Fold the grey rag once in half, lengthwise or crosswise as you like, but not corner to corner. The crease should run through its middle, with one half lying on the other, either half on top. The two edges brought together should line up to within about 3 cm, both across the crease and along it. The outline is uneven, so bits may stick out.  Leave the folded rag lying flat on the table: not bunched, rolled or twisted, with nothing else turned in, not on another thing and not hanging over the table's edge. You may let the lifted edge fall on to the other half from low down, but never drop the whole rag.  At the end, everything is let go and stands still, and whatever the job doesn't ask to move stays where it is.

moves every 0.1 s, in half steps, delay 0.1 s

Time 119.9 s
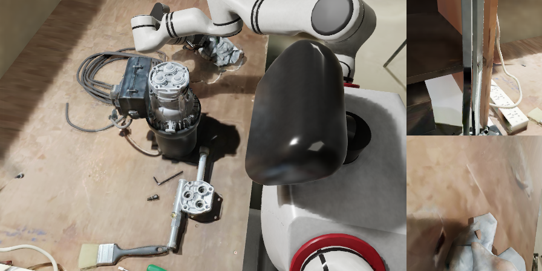C557 R512669457551559563555422529027e517604398 L466620213434557548559500581063e549613191

R466496482490500520500
R461492479488500525500
R476468485484504527500
R487448487481506525500
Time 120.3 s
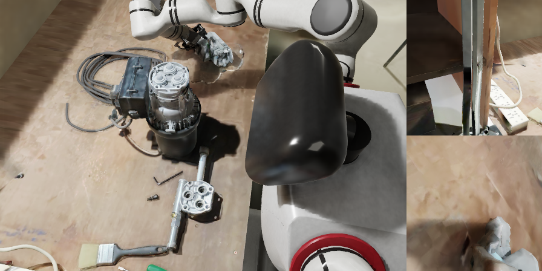C557 R504668453540572557567434535027e521600403 L466620213434557548559500581063e549613191

R510422480478508522500
R530410464475510519500
R554416454475510515500
R568430445475510513500
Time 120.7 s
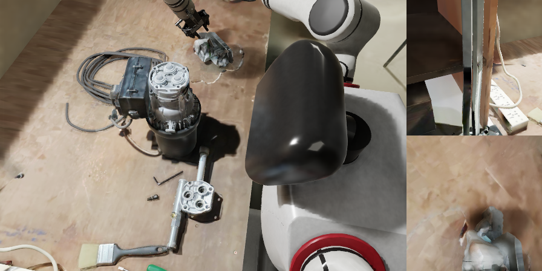C557 R506653446530586542578453541027e531591413 L466620213434557548559500581063e549613191

R557454457481508507500e562452532
R537474479491504503500e541450520
R520482485494500502500
R517486488496500501500
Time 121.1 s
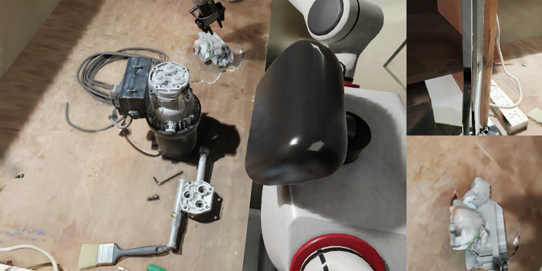C557 R515645438527591530582462542027e542583418 L466620213434557548559500581063e549613191

R513488489
R514490491496502501500e519466506
R512492492e519458506
R509490495
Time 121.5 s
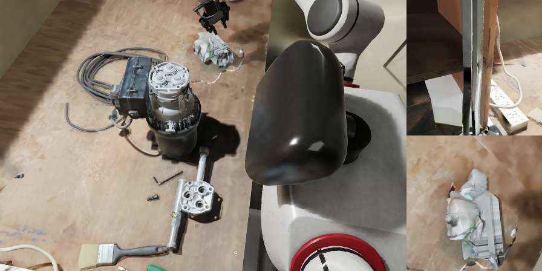C557 R517643436527592528583463542027e544580419 L466620213434557548559500581063e549613191

R508490493498500501500
R508492493
R507494496e511472501
R504498499e509474501
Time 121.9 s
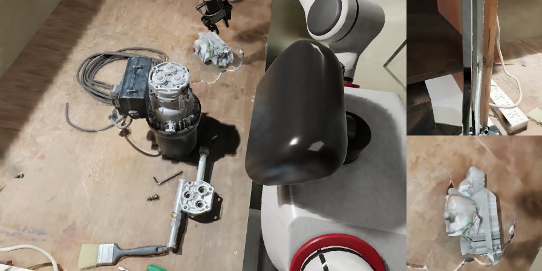C557 R519642435527593527583464542027e546576420 L466620213434557548559500581063e549613191

R498496501
hold
hold
hold
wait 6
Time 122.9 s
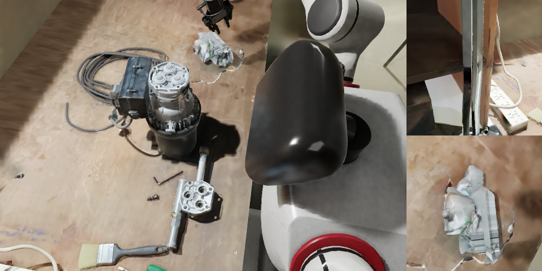C557 R519642435527593527583464542027e548574420 L466620213434557548559500581063e549613191

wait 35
R484514522501494504505
R469528545503490509505
R468534553504492511500
R471540550505494513500e516506503
R470544548505496515500e520510504
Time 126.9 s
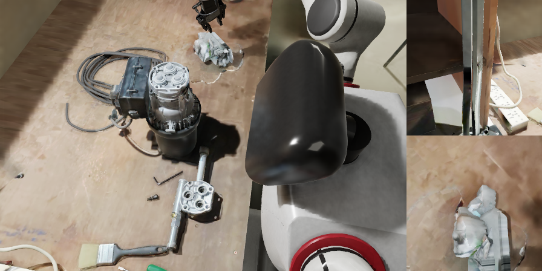C557 R512648444517594531583470547031e550576420 L466620213434557548559500581063e549613191

R472542548506498517500
R476552542504498518500
R483556531501498516500
R490548520501500515500
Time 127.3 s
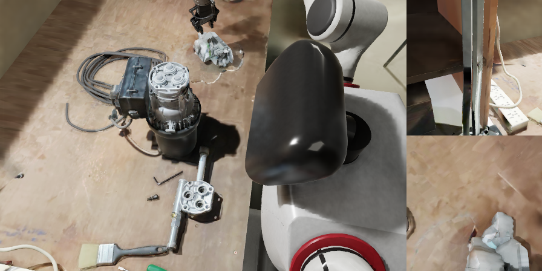C557 R507656452506594534585478548031e554578421 L466620213434557548559500581063e549613191

R495540510499500509500
R500536506
R501532504
R501524502
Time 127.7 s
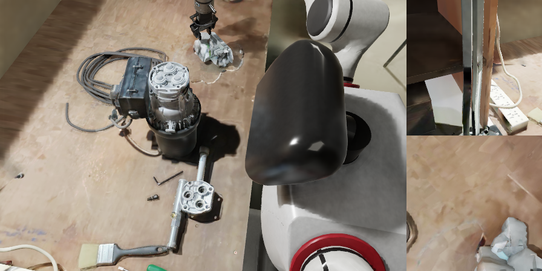C557 R506664455500594533586483549031e557583421 L466620213434557548559500581063e549613191

R501520502
R503518501
R502518499
R504520499
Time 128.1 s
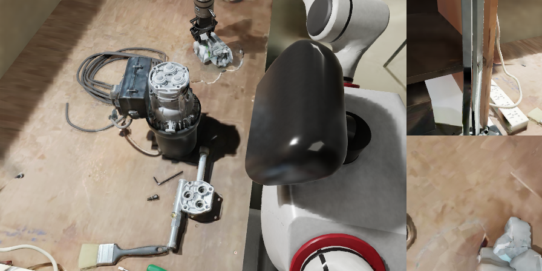C557 R506667455500594534586483549031e557585421 L466620213434557548559500581063e549613191

R505522496
R509526495
R509526490
R511524490
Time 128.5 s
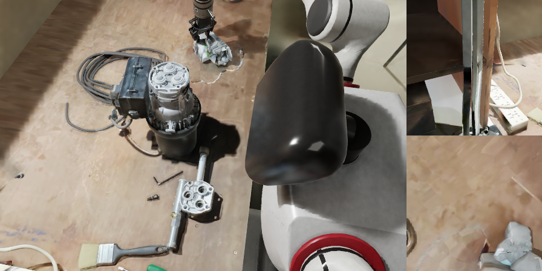C557 R504667457499593535586483549031e557585421 L466620213434557548559500581063e549613191

R514524487495500498500
R514524487493500498500
R517524488493502498500
R516524486494504496500
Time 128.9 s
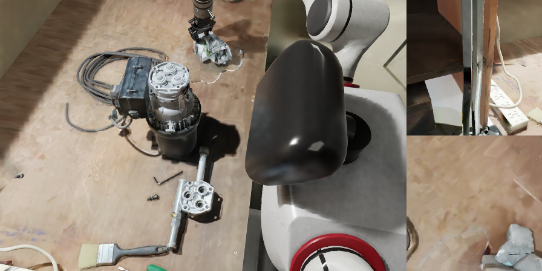C557 R504667457497593536585483549030e557586421 L466620213434557548559500581063e549613191

R516524486494502496500
R516524484494500496500
R518524483494502496500
R518524485494502496500
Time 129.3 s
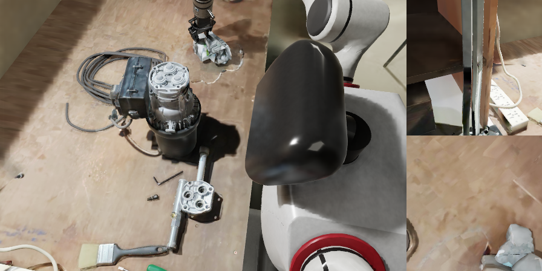C557 R504667457497593536586484549030e557586421 L466620213434557548559500581063e549613191

R518524485494502496500
R518524485494502496500
R518512485494502496500
R518500485494502496500
R516502486494502496500
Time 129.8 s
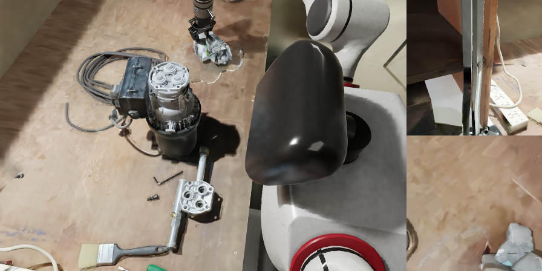C557 R505667457498594535586484549030e558585421 L466620213434557548559500581063e549613191

R508504493
R505504496
R505504496
R505504496
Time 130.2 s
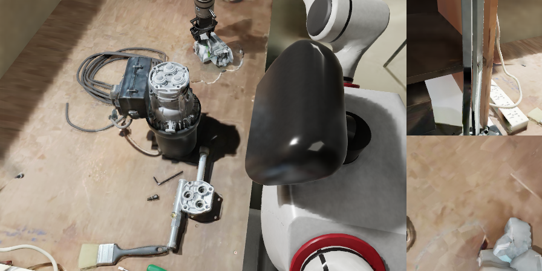C557 R506667456499594534586483548031e559585421 L466620213434557548559500581063e549613191

R505504496
R505504496
R503504497
R503504497
R499498492491500510515
R495492485483500518515
R492494482481502524510
R480498479481502525500
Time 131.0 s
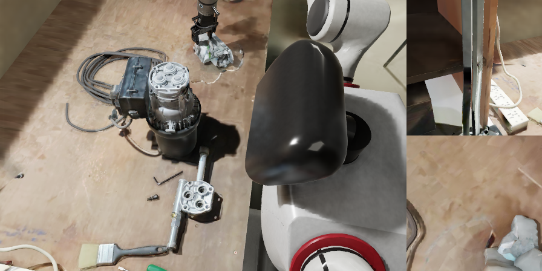C557 R505667453491596526587495550044e563584421 L466620213434557548559500581063e549613191

R476502479485502518500
R475504481491500510500
R473504482492500509500
R475504488498500505500
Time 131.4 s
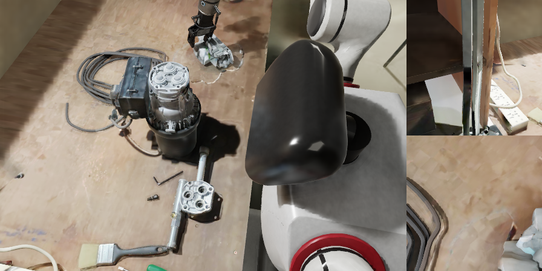C557 R500667449481597516587509549046e567585421 L466620213434557548559500581063e549613191

R481506494
R484504495503500497500
R487504498
R486504496
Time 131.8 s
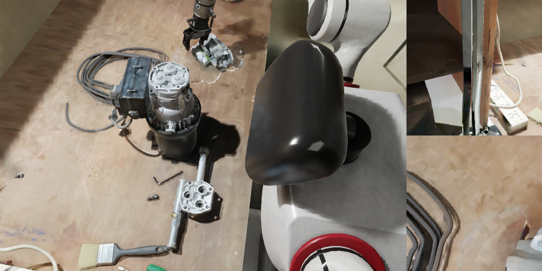C557 R497668447481597516587509549046e564587421 L466620213434557548559500581063e549613191

R488504496501500497500
R489504498
R491502499
hold
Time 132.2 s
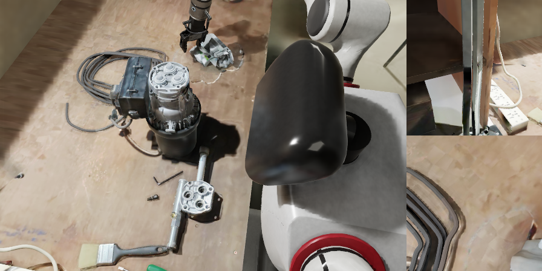C557 R495669446482597516587508549046e561587421 L466620213434557548559500581063e549613191

hold
hold
hold
hold
hold
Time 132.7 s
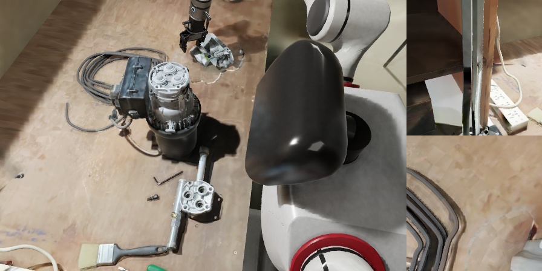C557 R495669446482597516587508549046e561587421 L466620213434557548559500581063e549613191

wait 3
R506488504501500504500
R514478510502500506500
R522488516498502507500
R524502515496500508500
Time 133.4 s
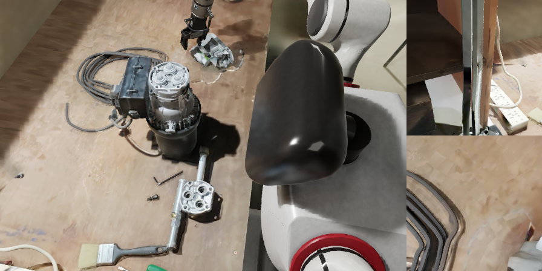C557 R496667446479596517586510549046e564587421 L466620213434557548559500581063e549613191

R513520506
R497530499
R484532491
R491534492
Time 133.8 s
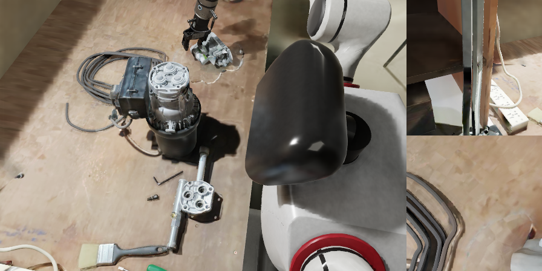C557 R496671447476596516586514549046e567588420 L466620213434557548559500581063e549613191

R496522495
R495510498
R511492507499502503500
R525478511498502505500
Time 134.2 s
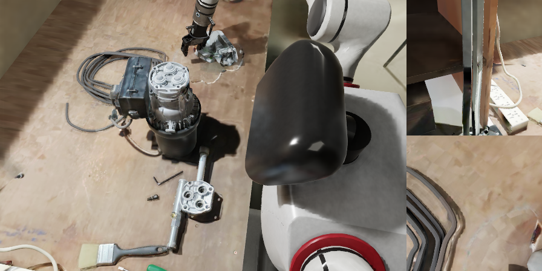C557 R496674446476596515586514549046e566590420 L466620213434557548559500581063e549613191

R527480512
R520490508
R514494504
R512492504499500503500
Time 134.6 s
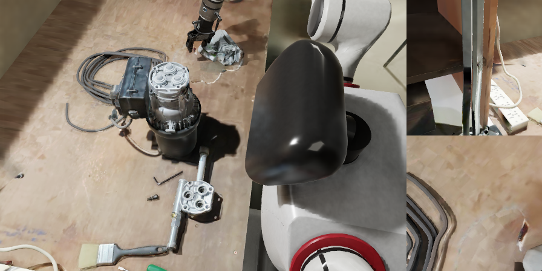C557 R500671447475596514586516548046e571588420 L466620213434557548559500581063e549613191

R513492506
R513494506
R508496504
R503496503
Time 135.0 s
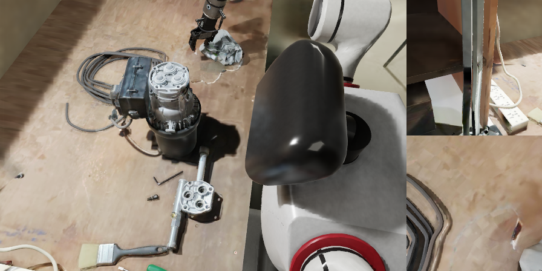C557 R502670448474596514586517548046e573588420 L466620213434557548559500581063e549613191

hold
hold
hold
hold
